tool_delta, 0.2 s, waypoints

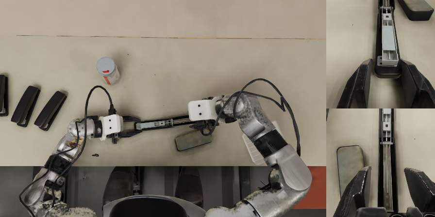R 107 786 102, -59 80 -10, -14 2 99, 39. L -47 846 84, 92 38 11, 12 0 -99, 29. Camera 855, 3 99 16, 100 -3 0

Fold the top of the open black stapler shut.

R474501485498514500501 L500500500500500500471
